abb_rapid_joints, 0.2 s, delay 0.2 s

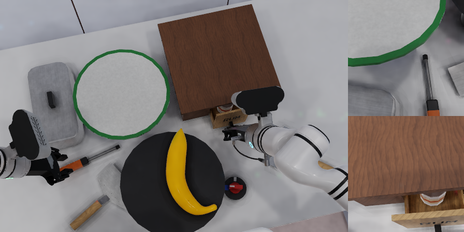R joints 13 110 -113 -92 -160 -64 216, 372 -187 34, 42 12 -90, -1 -99 -14, 10. L joints -42 -83 132 45 74 59 -95, 384 213 55, 8 -43 -90, -98 -19 0, 29. Camera 109 27 1024, 32 -8 -94, -25 -97 0
T_ROB_R: MoveAbsJ [13.2,110.0,-113.4,-92.3,-160.4,-64.4,216.2], vmax, fine, tool0;
T_ROB_R: g_MoveTo 10.1;
T_ROB_L: MoveAbsJ [-41.7,-83.2,132.4,44.6,74.1,58.7,-95.1], vmax, fine, tool0;
T_ROB_L: g_MoveTo 29.4;

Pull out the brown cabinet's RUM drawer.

T_ROB_R: MoveAbsJ [5.5,108.6,-118.2,-100.7,-163.5,-64.7,218.7], vmax, fine, tool0;
T_ROB_R: g_MoveTo 0.0;
T_ROB_L: g_MoveTo 30.4;
